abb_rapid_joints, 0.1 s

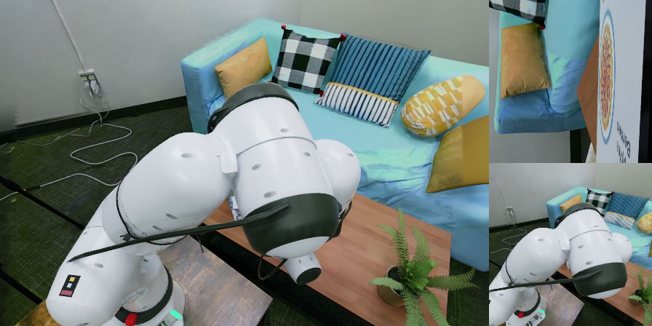R joints -60 39 25 -138 83 124 -39, 441 -40 115, 56 75 -36, -23 -27 -93, 10. Camera -26 -309 887, 55 42 -73, 60 -80 -1
MoveAbsJ [-60.2,39.3,24.8,-138.1,82.9,124.0,-39.1], vmax, fine, tool0;
g_MoveTo 10.4;

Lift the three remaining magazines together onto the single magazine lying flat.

MoveAbsJ [-55.4,38.3,26.6,-137.4,86.3,127.4,-38.3], vmax, fine, tool0;
g_MoveTo 0.0;
